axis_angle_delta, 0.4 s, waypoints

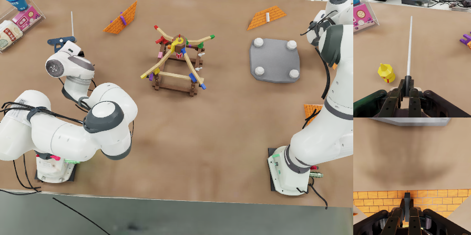R 599 -772 104, 6 -43 -90, 99 15 -1, 11. L 476 538 77, 68 18 -72, 25 -97 0, 13. Camera -262 -6 1205, 35 0 -94, 5 -100 2

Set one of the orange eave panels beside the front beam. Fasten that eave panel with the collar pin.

right position: -10.5 5.4 5.5; rotation: 0.12 0.06 0.99 7.1; gripper: 0.0
left position: -2.0 -1.4 8.0; rotation: -0.43 0.36 -0.82 26.9; gripper: 0.0
